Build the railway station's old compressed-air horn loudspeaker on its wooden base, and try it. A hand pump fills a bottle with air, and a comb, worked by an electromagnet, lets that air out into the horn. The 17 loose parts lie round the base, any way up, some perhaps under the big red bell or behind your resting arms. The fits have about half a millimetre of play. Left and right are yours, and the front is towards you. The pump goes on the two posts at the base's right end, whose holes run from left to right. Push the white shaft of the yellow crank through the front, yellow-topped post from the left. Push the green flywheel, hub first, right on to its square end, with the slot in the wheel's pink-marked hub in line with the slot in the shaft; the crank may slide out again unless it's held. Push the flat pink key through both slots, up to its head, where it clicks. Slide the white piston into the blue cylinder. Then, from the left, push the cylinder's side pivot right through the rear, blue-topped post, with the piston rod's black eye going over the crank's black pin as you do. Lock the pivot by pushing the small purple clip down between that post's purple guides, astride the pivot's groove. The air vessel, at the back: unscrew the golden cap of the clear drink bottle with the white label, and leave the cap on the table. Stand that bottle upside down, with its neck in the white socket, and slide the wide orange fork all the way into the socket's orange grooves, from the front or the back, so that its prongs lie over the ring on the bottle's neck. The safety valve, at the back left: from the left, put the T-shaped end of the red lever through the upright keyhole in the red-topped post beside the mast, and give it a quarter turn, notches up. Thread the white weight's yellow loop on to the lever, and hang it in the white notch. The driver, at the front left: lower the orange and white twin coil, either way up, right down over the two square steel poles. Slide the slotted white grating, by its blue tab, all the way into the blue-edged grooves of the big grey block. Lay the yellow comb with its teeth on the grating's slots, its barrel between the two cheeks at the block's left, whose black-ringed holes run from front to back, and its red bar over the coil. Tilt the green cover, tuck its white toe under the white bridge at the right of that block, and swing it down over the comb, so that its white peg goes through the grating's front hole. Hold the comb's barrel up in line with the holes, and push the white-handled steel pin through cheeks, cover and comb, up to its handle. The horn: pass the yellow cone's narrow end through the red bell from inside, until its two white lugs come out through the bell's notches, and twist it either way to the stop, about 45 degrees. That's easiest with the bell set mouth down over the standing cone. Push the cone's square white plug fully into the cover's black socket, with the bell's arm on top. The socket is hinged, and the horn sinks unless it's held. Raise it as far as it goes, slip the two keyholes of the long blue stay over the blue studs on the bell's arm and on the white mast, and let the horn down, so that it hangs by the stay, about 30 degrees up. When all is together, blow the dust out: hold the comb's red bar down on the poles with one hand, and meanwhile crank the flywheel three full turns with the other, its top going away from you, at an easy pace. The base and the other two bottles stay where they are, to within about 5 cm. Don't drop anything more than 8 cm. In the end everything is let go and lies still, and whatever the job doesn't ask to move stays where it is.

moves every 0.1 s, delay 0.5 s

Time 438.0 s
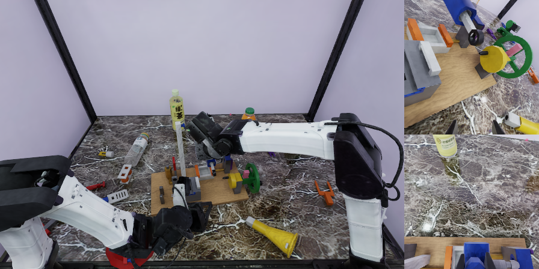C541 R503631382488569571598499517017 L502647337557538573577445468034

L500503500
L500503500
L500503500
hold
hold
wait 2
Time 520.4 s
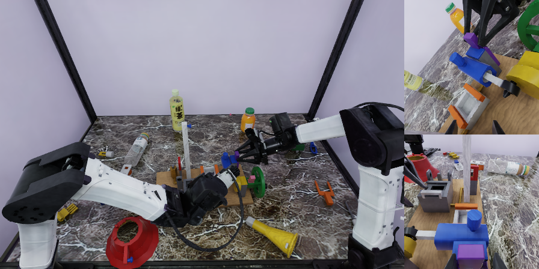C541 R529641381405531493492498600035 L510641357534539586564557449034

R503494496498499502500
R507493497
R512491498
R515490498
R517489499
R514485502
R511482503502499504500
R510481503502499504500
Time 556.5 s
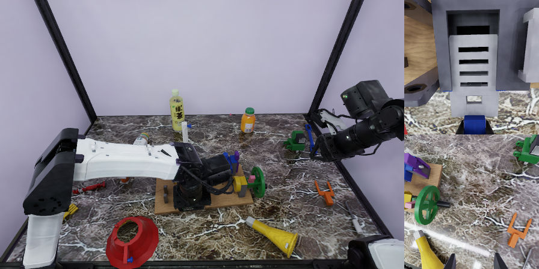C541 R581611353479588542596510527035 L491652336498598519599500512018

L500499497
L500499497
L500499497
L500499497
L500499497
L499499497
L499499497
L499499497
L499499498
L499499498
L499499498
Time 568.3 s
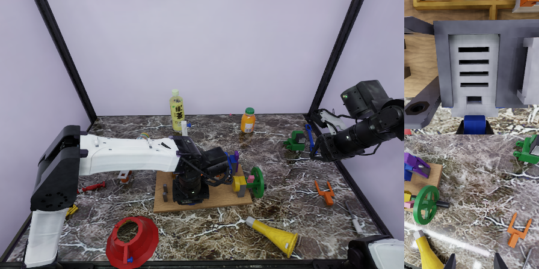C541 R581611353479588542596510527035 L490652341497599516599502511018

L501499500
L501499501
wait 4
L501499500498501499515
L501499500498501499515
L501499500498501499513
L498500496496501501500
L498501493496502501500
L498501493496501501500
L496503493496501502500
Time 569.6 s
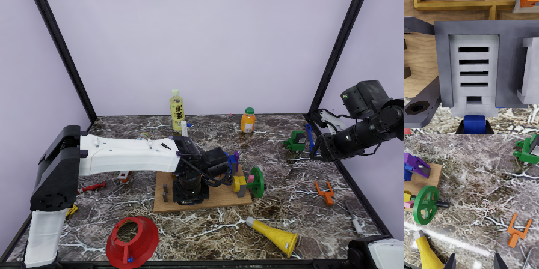C541 R581611353479588542596510527035 L490652342497598518599501511024

L496503493496501502500
L497500492497502502500
L499497491498502502500
L500488491
L501480491
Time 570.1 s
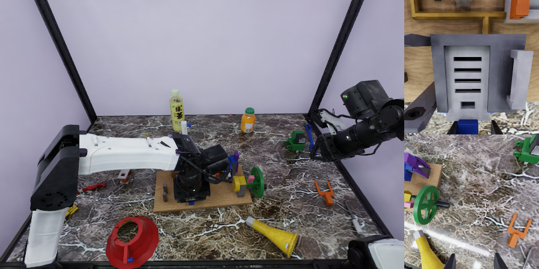C541 R581611353479588542596510527035 L491651343499598519599499512031

L500477491
L498478490
L497485490
L498493490
L498499491
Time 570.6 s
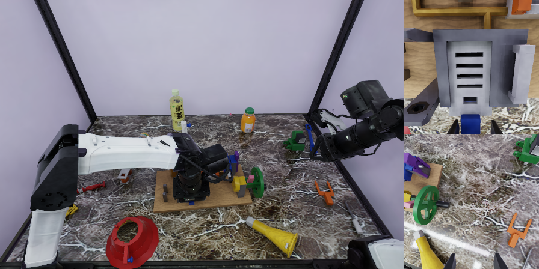C541 R581611353479588542596510527035 L491649342499599517599500511031

L499501492
L500501492
L501501492
L501501493
L500501496
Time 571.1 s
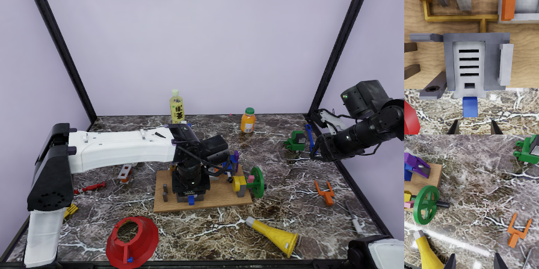C541 R581611353479588542596510527035 L491643342499599517599499511031

hold
hold
hold
L499493501500499499523
L499485501501499498523
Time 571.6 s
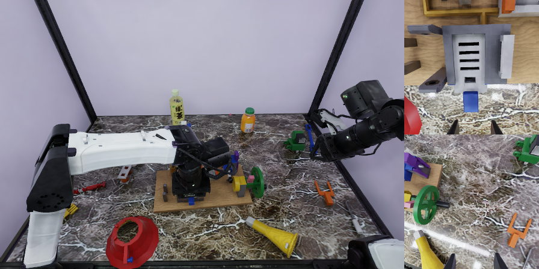C541 R581611353479588542596510527035 L491643340498599517600501509031

L500466501502500495515
L502448501504500492500
L502432502505500489500
L500426501505500489500
L495430501505500491500
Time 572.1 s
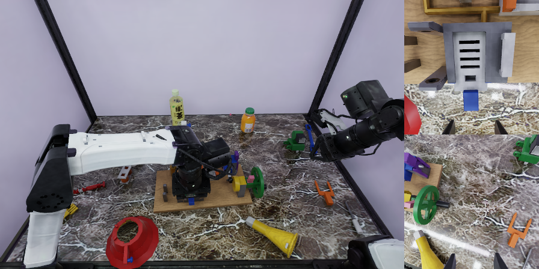C541 R581611353479588542596510527035 L491643340498599516600501510046

L490437501504501494500
L477457506503502498500
L465472511502503502500
L466487511501503504500
L462495516500504505500
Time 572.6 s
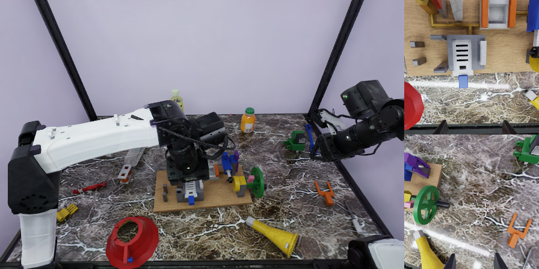C541 R581611353479588542596510527035 L492622340510597522599487510053

L462503517500506506500
L458509519499507507500
L457507521500507506500
L459504521501508505500
L461503521501509504500
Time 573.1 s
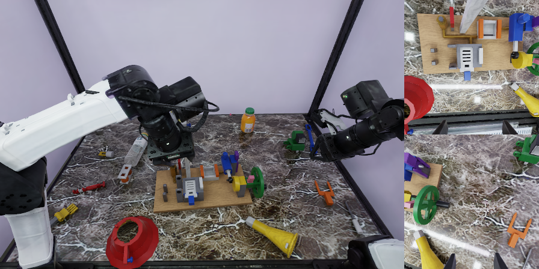C541 R581611353479588542596510527035 L484604342516595526598481510053

L462504522501510504500
L462505523501510504500
L463505523501510505500
L464505523501510504500
L463505523501510504500
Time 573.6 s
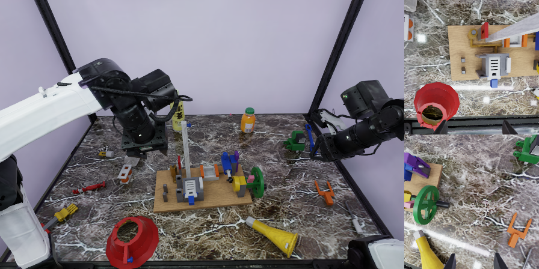C541 R581611353479588542596510527035 L466605348510597524599488508053

L462506523501510505500
L462505523501510504500
L462505524501510504500
L462506523501510504500
L463513523501510504500
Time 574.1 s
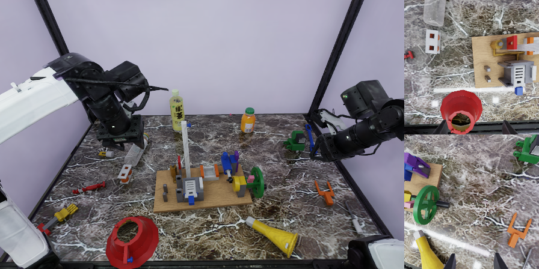C541 R581611353479588542596510527035 L449604355506597524600493503053

L466520522501511504500
L477519519501510503500
L489528518502509501500
L498536517503508500500
L500542515503506499500
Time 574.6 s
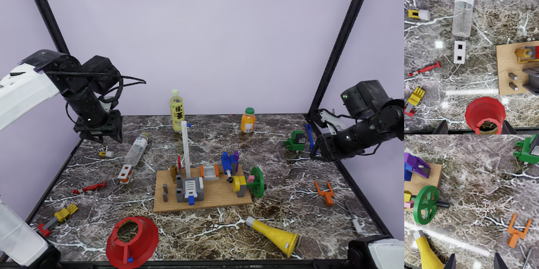C541 R581611353479588542596510527035 L432604362502597523600498500053

L501544516504504499500
L503543519506503498500
L504545518506503498500
L504546518506502497500
L504544519506502497500
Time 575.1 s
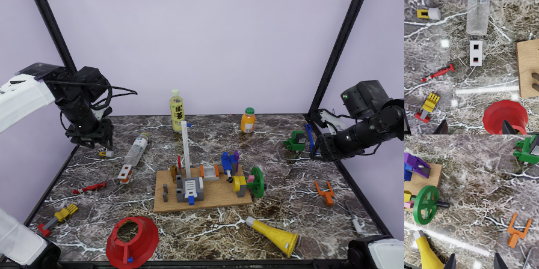C541 R581611353479588542596510527036 L423614363499598520600503493053

L504539519507502497500
L505528519507502497500
L505524519506502498500
L504521518505502498500
L503522516504502498500
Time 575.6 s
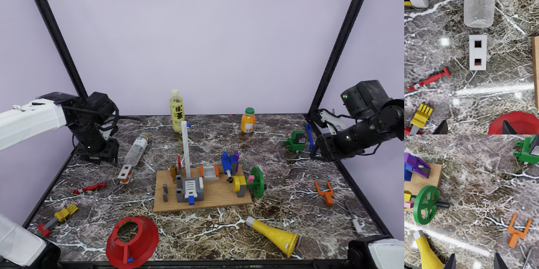C541 R581611353479588542596510527036 L422634363498598518600503492053

L502523513
L501522512
L501521512
L501518510
L501518510
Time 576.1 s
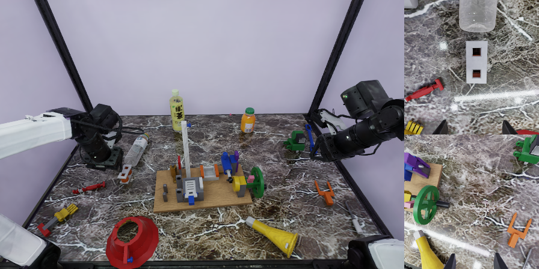C541 R581611353479588542596510527036 L423640365500597522600502492053

L501519510
L500520509
L500518508
L500515507
L500512508
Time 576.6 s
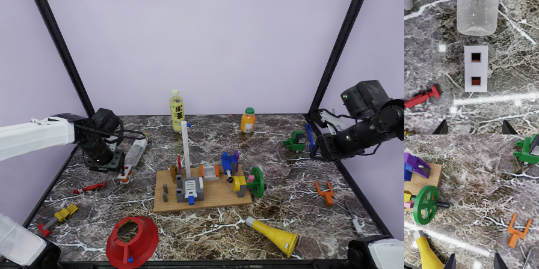C541 R581611353479588542596510527036 L423644366501597524600501492053

L500512507
L500512506
L500512506
L500511505
L500507503
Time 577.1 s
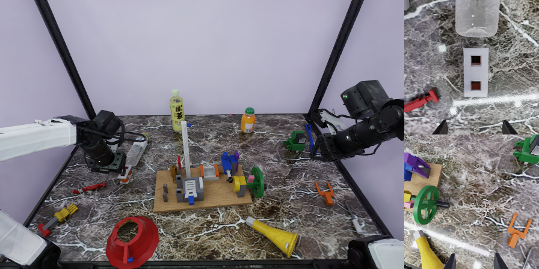C541 R581611353479588542596510527036 L423646367501597524600501492053

L500502502
hold
hold
hold
hold
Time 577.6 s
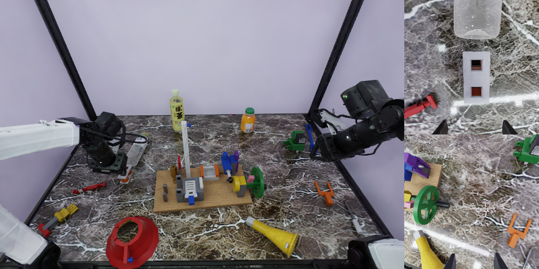C541 R581611353479588542596510527036 L423649368501597523600501490053

L500503501
L501506502
L502512505
L502517507
L502518507
L502512506
L502509506
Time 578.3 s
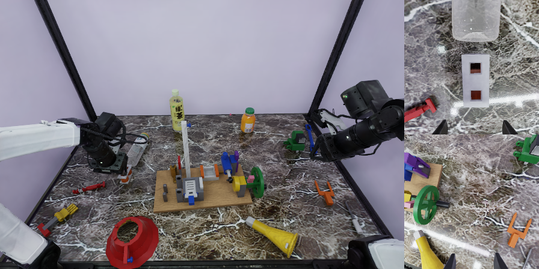C541 R581611353479588542596510527036 L423649369502597524599501490053

L502507506
L501510505
L500511504
L500509504
L501507504
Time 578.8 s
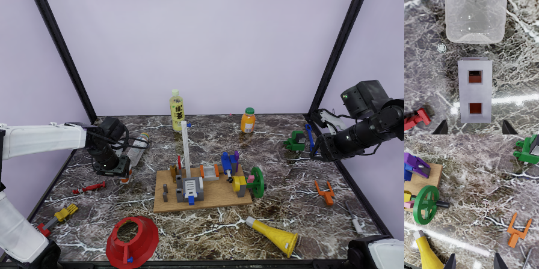C541 R581611353479588542596510527036 L424655370501597523599501490053

L501507504
L501505502
L500504501
L500502501
hold
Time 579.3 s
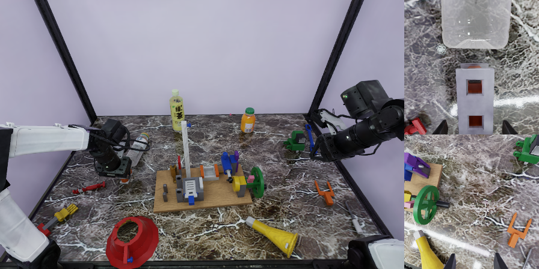C541 R581611353479588542596510527036 L424658371501597524599501490053

hold
hold
hold
hold
hold
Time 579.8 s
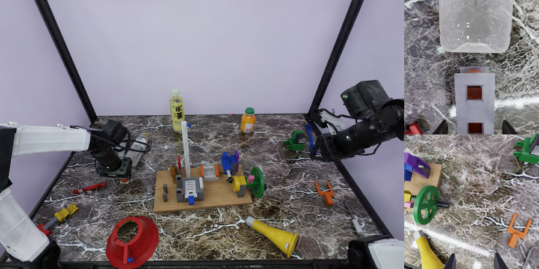C541 R581611353479588542596510527036 L424659372501597524599501490053

L500500500500499500467
L500500500500499500467
L501500500500499500478
L500500500500499500489
L500500500500499500489
L500500500500499500489
hold
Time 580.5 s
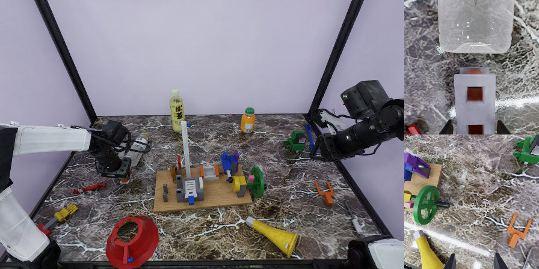C541 R581611353479588542596510527036 L424659372501597524599501490038

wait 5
L500496500
L500493500
L503482499
L505471497
L516463491500499500490
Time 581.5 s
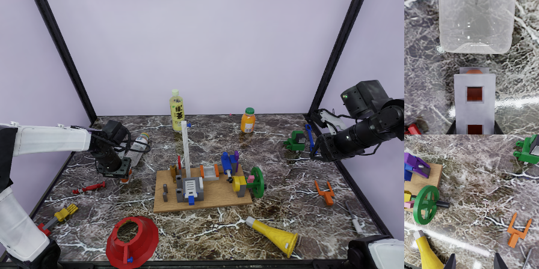C541 R581611353479588542596510527036 L424659372501597524600501491032

L527457485501497499490
L537461478501496500490
L538468474501495500490
L534475475501493501490
L531478475501491502490
L532476477502490502490
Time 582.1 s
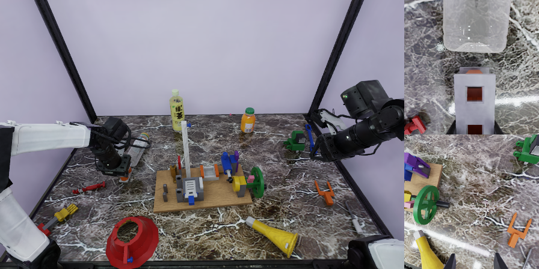C541 R581611353479588542596510527036 L426655371501597522600501492032

L533475479503490502490
L532477478502490502490
L530482477501490503490
L528485478500490503490
L517488484500492504490
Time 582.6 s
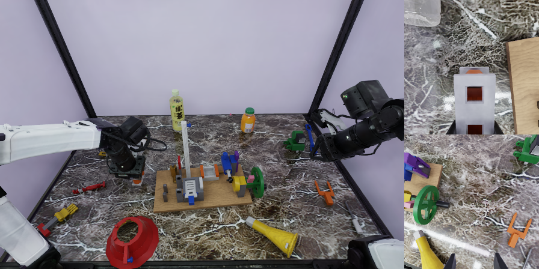C541 R581611353479588542596510527036 L442648362501598521600500494032

L513490487501493504490
L510491489501494504490
L511491490502495504490
L512491490502496503490
L508491492502497503490
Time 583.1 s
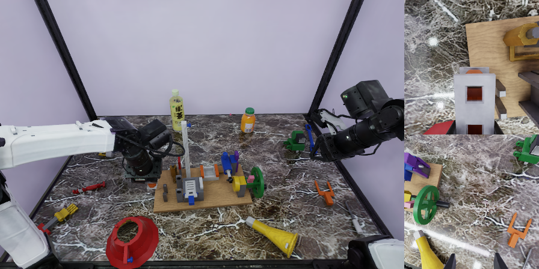C541 R581611353479588542596510527036 L458642354501597522600499501032

L503494495502497503490
L501497497502498503490
L501500497502499503490
L501500498502499503490
L500501499502500503490
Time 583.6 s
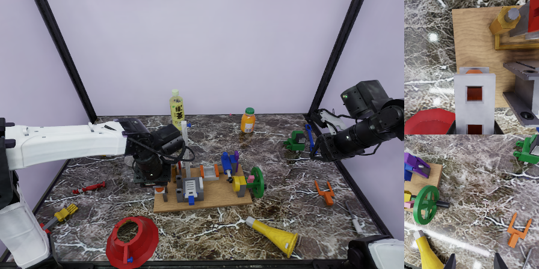C541 R581611353479588542596510527036 L464642349499598522600500507032

L499502500502500502490
L499501501503500502490
L499499501503501502490
L498499500503501502490
L497499500502501503490
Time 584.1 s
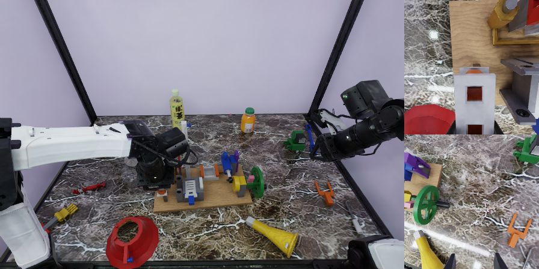C541 R581611353479588542596510527036 L466643348497598521599501510032

L497499500502501503490
L497499500502501503490
L497499500502501503490
L497499500
L497500500
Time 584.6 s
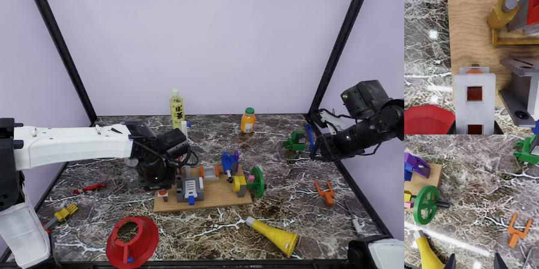C541 R581611353479588542596510527036 L466643348498598521599500511032

L497500499
L498500499
L498500498
hold
hold
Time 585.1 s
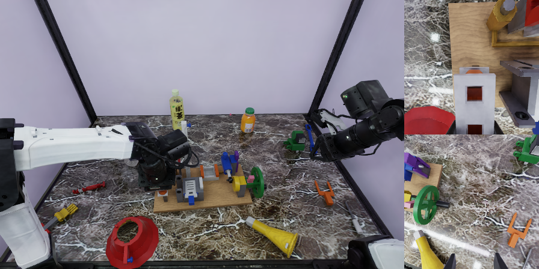C541 R581611353479588542596510527036 L466643348496597523599502510032

hold
hold
hold
L502502501
L503504501
L504507501499500501490
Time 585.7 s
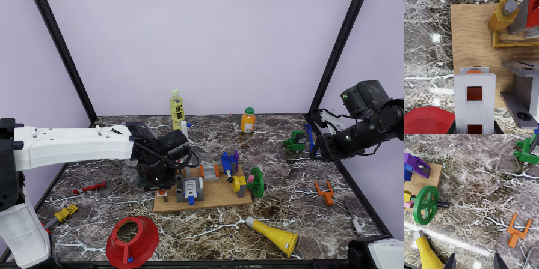C541 R581611353479588542596510527036 L466643348495597524599502510032

L504508501
L503506501
L503501502
L503499502
L503499502
L503498502
L503498502
L503499502
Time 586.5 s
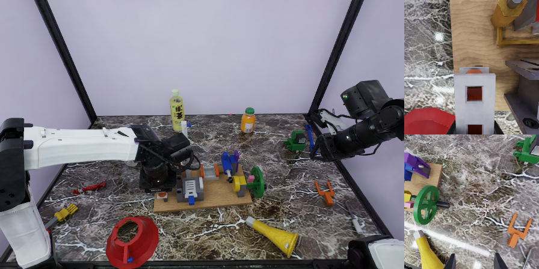C541 R581611353479588542596510527036 L466646348493597522599505510032

L503499502
L503499502
L503499502
L503499502
L503499502
L503499501
L502499501
L502499500
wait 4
L500500501
L500501503
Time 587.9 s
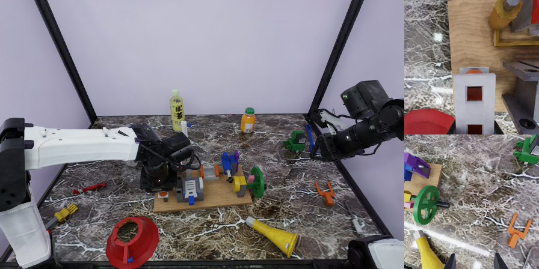C541 R581611353479588542596510527036 L467645348493597522599504510032

L500501503
L501501502
hold
hold
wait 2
L499502500499500501490
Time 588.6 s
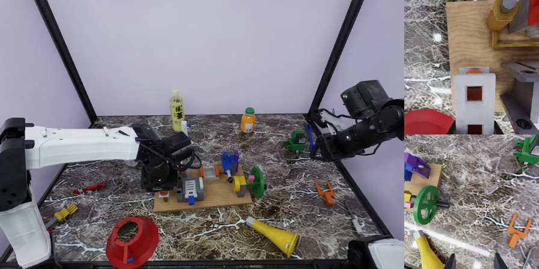C541 R581611353479588542596510527036 L467645348494597523599504510032

L499504500
L499506500498500502490
L498506500
L498506500498500502490
L499506500
L499504500
L499503500
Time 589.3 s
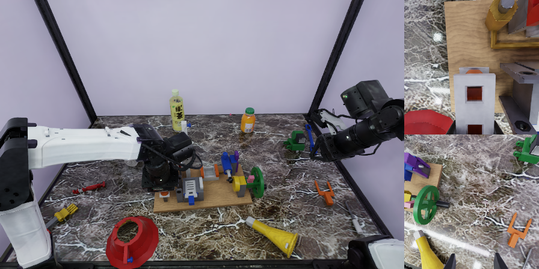C541 R581611353479588542596510527036 L468646349493597522599504510032

hold
hold
hold
L499502500
L499504500
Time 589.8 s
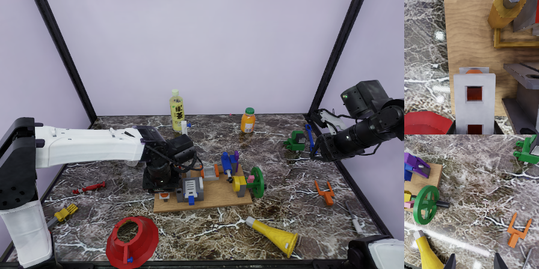C541 R581611353479588542596510527036 L467648349492597521599507510032

L499508500501500499490
L499513500
L499517499502500497490
L499517499503500497490
L499513499503500497490
L499508500502500497490
L499506500502500497490
L499505499502500497490
L499506499502500497490
L499508499
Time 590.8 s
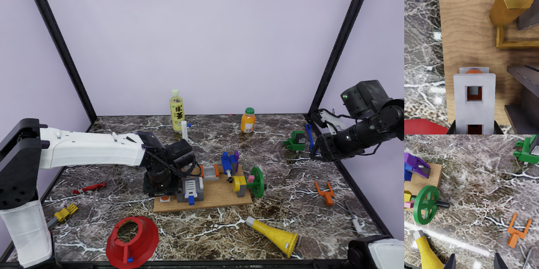C541 R581611353479588542596510527036 L467653349493597521599505510032

L499508499
L500507500
L499504500
L499504500
L499504499
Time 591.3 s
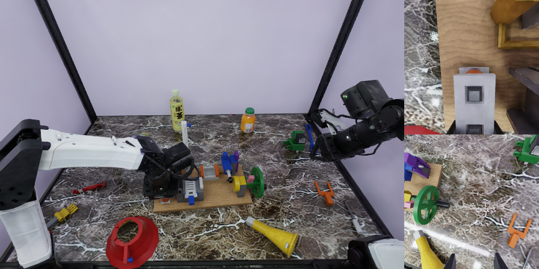C541 R581611353479588542596510527036 L467655348495597523599502510032

L499504500
L500504500
L500504500
L500503500
L500504500
L500504500
L500503500
